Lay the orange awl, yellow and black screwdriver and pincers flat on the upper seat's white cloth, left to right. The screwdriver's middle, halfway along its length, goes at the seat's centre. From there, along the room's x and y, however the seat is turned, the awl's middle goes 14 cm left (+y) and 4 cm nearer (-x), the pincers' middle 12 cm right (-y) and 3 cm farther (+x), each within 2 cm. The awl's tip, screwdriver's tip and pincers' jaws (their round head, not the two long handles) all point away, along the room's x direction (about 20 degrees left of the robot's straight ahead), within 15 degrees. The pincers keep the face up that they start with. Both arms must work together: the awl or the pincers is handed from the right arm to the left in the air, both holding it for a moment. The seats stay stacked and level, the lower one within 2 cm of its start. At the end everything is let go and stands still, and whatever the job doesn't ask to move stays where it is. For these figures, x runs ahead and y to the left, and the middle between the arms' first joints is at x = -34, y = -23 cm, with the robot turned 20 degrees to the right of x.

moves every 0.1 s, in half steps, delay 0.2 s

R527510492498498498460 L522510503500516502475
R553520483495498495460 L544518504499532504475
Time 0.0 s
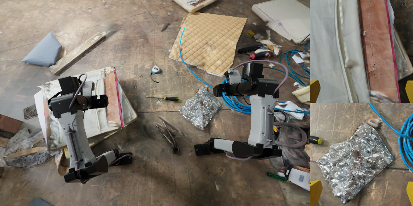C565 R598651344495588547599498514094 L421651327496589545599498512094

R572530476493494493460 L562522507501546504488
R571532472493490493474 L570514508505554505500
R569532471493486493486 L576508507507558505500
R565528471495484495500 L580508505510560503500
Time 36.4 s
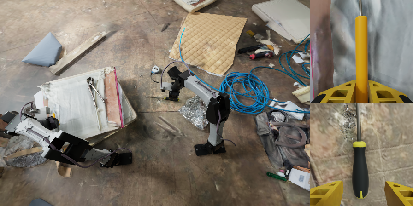C565 R532701367481598511511491599045 L354684304486594531592500540011

L504504499
L504502499
hold
hold
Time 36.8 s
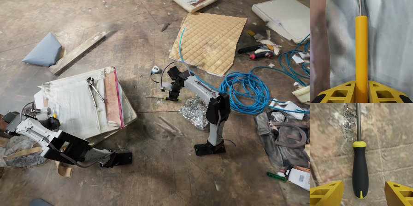C565 R532701367481598511511491599045 L354685304487595530592499540011

hold
hold
R492522501496500497500 L500498500500500500520
R486544502494498497500 L500498502500500500520
R486562502491498495500 L504474501503500508515
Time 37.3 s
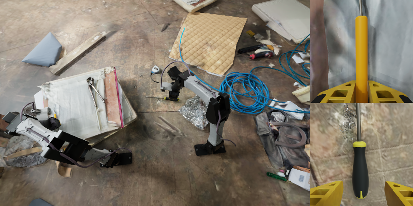C565 R531701367481598511511491599045 L354685304488595530592499540014

R490568501491500495500 L507450497506500515500
R492566501491500495500 L516426490509500521500
R492562499491500495500 L522404485512500528500
R495560495491500495500 L526404475512500530500
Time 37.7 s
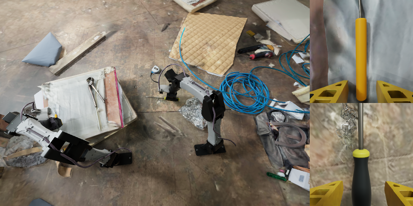C565 R529712368484598506510495599045 L355682304486594531592501540029

R494552499493502495500 L526420473511500526500
R496540499494502497500 L524440473507500519500
R498524500 L513462478506500513500
R498510502 L511468479505500511500
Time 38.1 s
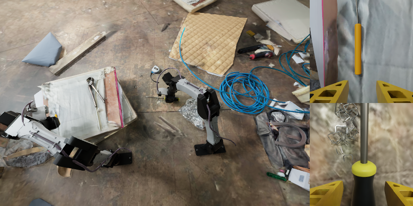C565 R528721367487599502509500600045 L359671302474590535591510540029

L513470480505502509500
L513466480505502511500
L513464482507502511500
L512466484505502511500
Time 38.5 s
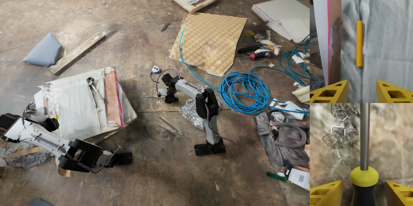C565 R528723367488599501509500600045 L361667299471589537591513541029

L514470486505500509500
L512472486505500509500
L512472486505500509500
L510476487503500508500
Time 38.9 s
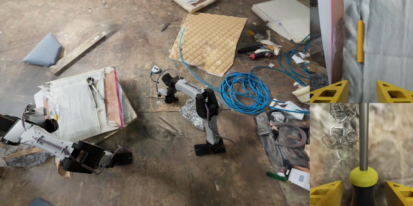C565 R528723367487599501510500600045 L362664298469587538590514541029

L507482491503502507500
L505484491503502507500
L505486493
L505486493
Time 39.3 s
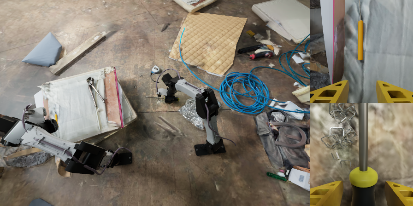C565 R528723367487599501510500600045 L362663297468587538590515541029

L505484493503500505500
L503484494
L500490498
L500494500
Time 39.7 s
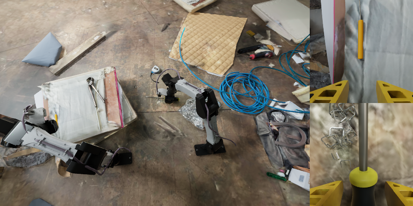C565 R528723367487599501510500600045 L363662296467586539590516541029

L500496500
L498496500
L498496500
L498496500
L498496500
L498496500
L498496500
L498496502
L498496502
R502500500500500500460 L498496502
R500500500500500500460 L498496500
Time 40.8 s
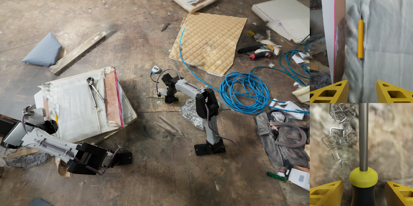C565 R528723367487599501510500600045 L363662296467586540590516540029

R500500498500500500477
R502500498500500500477
R502500498500500500477
R502476498504500501490
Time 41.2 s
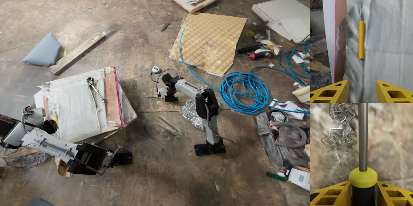C565 R528723367487599501510500600025 L363662296467586540590516541029

R502452498508500503490
R502424500511502506490
R502398500515502506490
R499372504517502508490
R497360508517502508490
R494360511517502508490
R495364509515502506490
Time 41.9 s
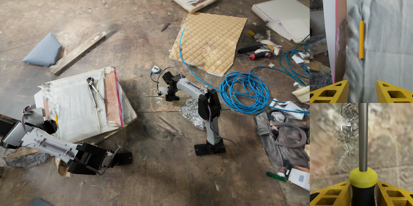C565 R528713366486599502510499599025 L363661296467585540590516541029

R497396508513502506490
R497428508513500506490
R502454502510500503490
R504460499508500501490
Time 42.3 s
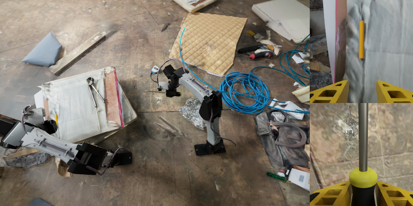C565 R527701368485599505510497599025 L363661296467585540590516541029

R504460501508500501490
R504460501508500503490
R502462502510500503490
R504468503508500501490
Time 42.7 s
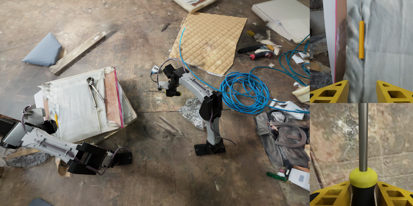C565 R527700367485599505510497599025 L363661296467585540590516541029

R504480501
R502494500
R502504500
R502506500
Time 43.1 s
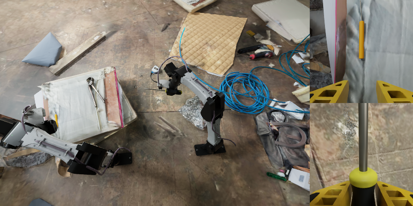C565 R528695368484598509510493599025 L363661296467585540590516541029

R500506500
R500506500
R500506498
R500506498
R500504498
R500504498
R500504500
R478498501494512511490 L526496514507498493534
R455492502488522525490 L553492526516496486534
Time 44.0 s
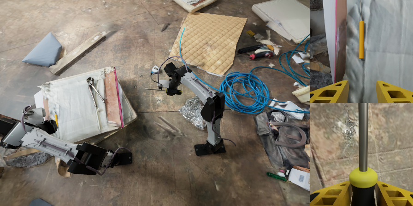C565 R528695368484598509510493599025 L363661296467585540590516541029

R433484503483530536490 L576488537523494481516
R421486501476534541490 L591488543527494478500
R415492500472534542490 L597496546530494470500
R415496498466532542490 L595504546529494464500
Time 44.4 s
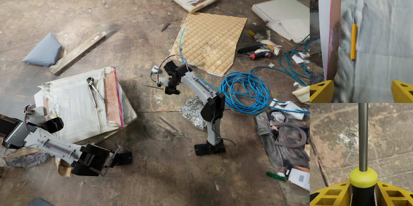C565 R521690368472596509522497597025 L371658299470583546590509543062

R416494496464532543490 L595506546530496460500
R416488496463530545490 L595504546530496458500
R416484494461528545490 L597502544528496456500
R416482492459526545490 L597500542529498454500
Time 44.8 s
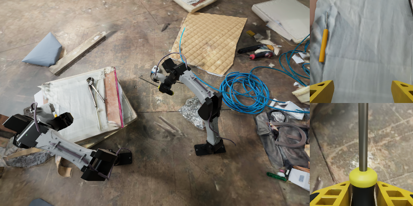C565 R512688369457590504535512593025 L382656304479579557589492545062

R417480488455524544490 L597502542527498451500
R419478485453522544490 L597502542527500449500
R422476483451520546490 L599502540526502447500
R422474481449518545490 L597498540526502445500
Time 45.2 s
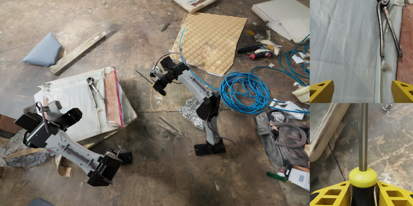C565 R499682368437578499543535583025 L398654311495572569584466542062

R429476476445514543490 L598498538524502445500
R434484468440512538490 L598498536522504443500
R436486465438508536490 L598500532519506440500
R439484461436506535490 L599502530515506439500
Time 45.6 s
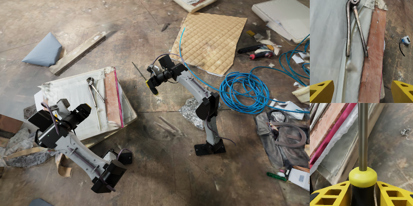C565 R487673368420560496539557573025 L411652317510560579575443534062

R443480458436504535490 L599504526511508439500
R448476454433502533490 L600504522507508436500
R455462449433498531490 L600506518505508436500
R457446447435496531490 L599510516501510436500
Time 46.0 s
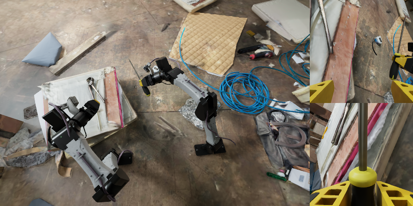C565 R476671366409540489528578556025 L425649322527546585562424521062

R461442444435494531490 L600514510495510433500
R466440441436492527490 L594518507491510434500
R485456451445492515490 L564524503485506447500
R488462456448490511490 L554526502482504453500
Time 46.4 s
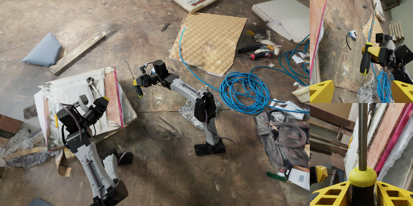C565 R467664361403517483510592537025 L441646325544529585543410509062

R489462464458492512490 L550522503487506460500
R489464466460492511490 L552526503487506462500
R492478469465492505490 L536528503484502469500
R492484471469492504490 L518530504485498480500
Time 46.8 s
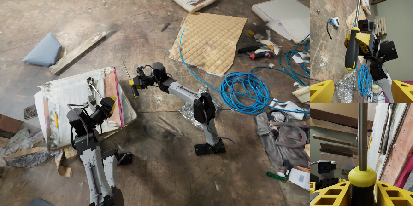C565 R463658356402505478500598520025 L450645325554520582527404506062

R495488475473494504490 L503528507488494488500
R495490479475494505490 L501526506491494493500
R495496481477494503490 L501526506493496495500
R494498483480494501490 L501526506492496497500
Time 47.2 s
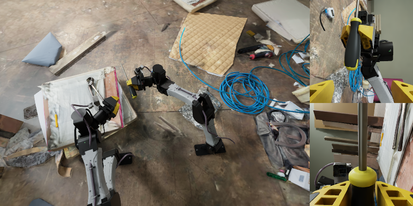C565 R461654353403497476495599509025 L453646325556519581519402509062

R494504485480496501490 L499526506492496497500
R492508487480496501490 L499520504494496499500
R493512491482496499490 L497512504
R497518495486498496490 L500504502
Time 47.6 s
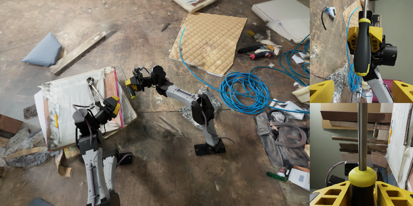C565 R460650350404492474491600502025 L453648325555520581518402512062

R498524502490498497490
R499526504492500497490
R499526504494500497490
R499528504495500495490
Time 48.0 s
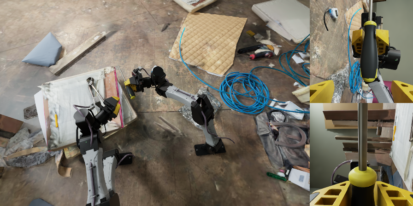C565 R460649349404491473491600498025 L453649325554521582518402513062

R497524504
R497518504
R497516504
R499516504
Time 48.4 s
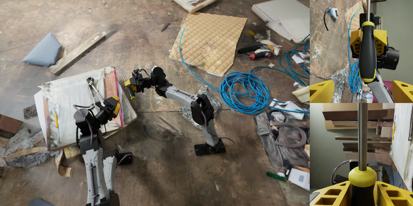C565 R460650349404491473492600497025 L453649325554521582518402513062

R499514504
R499510504
R500504502
hold
hold
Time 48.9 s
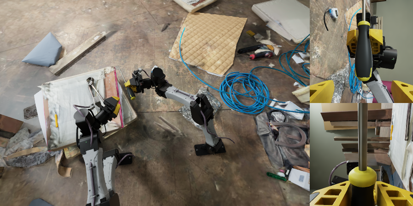C565 R460652349404492473493600496025 L453649325554521582518402513062

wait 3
L514502518500508498500
L527504538502514498500
L537514552499516496500
L539522552495514493500
L522518533493506495500
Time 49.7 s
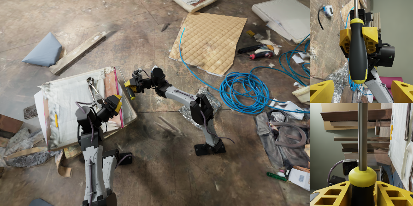C565 R460652349404492473493600496025 L457648330560518578519402508062

L520516529493504495500
L522510527499504496500
L526510530499506496500
L513514522494502497500
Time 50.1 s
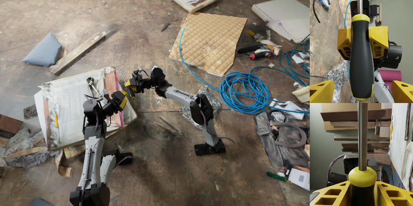C565 R460652349404492473493600496025 L462651336566517573518402507062

L510514518494500497500
L510506516498500498500
L512506516
L510510516496500497500
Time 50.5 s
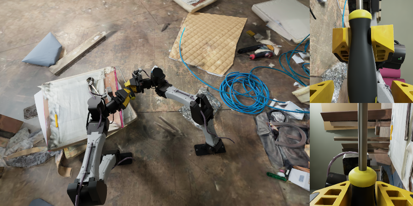C565 R460652349404492473493600496025 L465652338568518571517402508062

L510510516496500497500
L510512516496500497500
L510510516496502497500
L504510513
